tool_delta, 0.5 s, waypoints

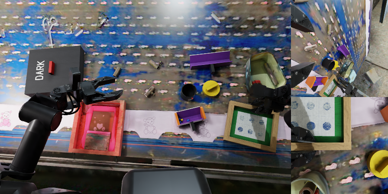R 429 990 235, -17 98 4, 26 0 97, 20. L -187 849 310, 82 45 35, 51 -30 -81, 75. Camera 1015, -8 95 29, 100 8 0

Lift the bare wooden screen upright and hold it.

R562506445494516501480 L537609498517528483477
